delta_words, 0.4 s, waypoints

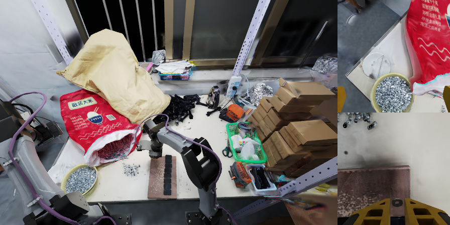R -88 743 388, -23 97 2, 4 -1 100, 10. L -502 472 312, -42 79 44, 72 0 69, 93. Camera 827, -1 72 69, 100 1 0

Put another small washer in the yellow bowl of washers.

R left 153 up 27 near 55 tipaway 3 cw 8 tipleft 14 close 6 L right 0
